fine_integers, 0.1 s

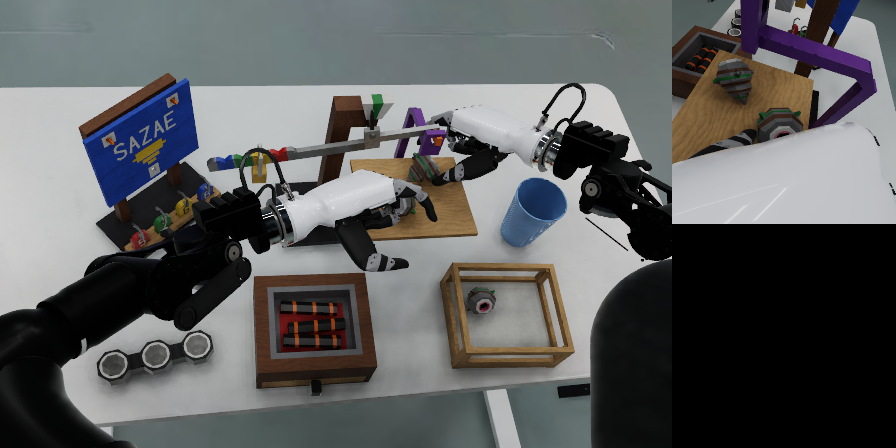R 543 -68 127, -12 82 -57, 96 25 15, 56, tips -45 113 187, -43 185 202, -49 123 148, -68 130 137, -88 137 128. L 373 -5 203, -49 -83 -25, 75 -55 36, 58, tips 35 101 189, 37 192 199, 43 125 148, 65 130 140, 85 134 133. Camera 21 201 850, 50 -15 -86, -7 -99 13
54309,-6772,12655,-13485,-18892,-8784,5623,-4480,11283,18724,-4349,18543,20205,-4918,12336,14844,-6816,12978,13747,-8754,13676,12805,37328,-462,20291,18926,6472,-11768,5772,3544,10141,18898,3711,19158,19908,4333,12509,14779,6452,13002,14028,8546,13416,13295

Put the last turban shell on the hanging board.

54343,-7277,12997,-13468,-18891,-8791,6178,-4480,11306,18718,-4361,18506,20211,-4918,12336,14844,-6816,12977,13747,-8754,13676,12805,37349,-445,20276,18921,6469,-11768,6271,3547,10165,18900,3721,19108,19919,4330,12509,14772,6452,13002,14028,8546,13416,13294
